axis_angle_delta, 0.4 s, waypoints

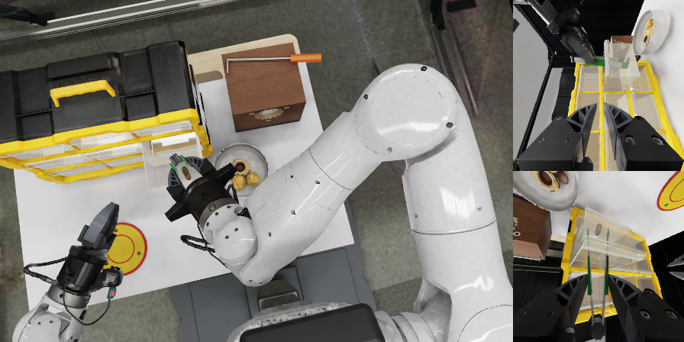R 348 139 245, 73 37 -57, -45 89 1, 31. L 300 291 215, 81 -59 1, 0 -1 -100, 21. Camera 155 31 1025, 19 -4 -98, -21 -98 0

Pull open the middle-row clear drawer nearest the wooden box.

right position: 0.1 0.1 -1.0; rotation: -0.82 -0.51 0.27 0.6; gripper: 2.6
left position: 0.0 0.0 0.0; rotation: 0.45 0.11 0.89 0.1; gripper: 2.1
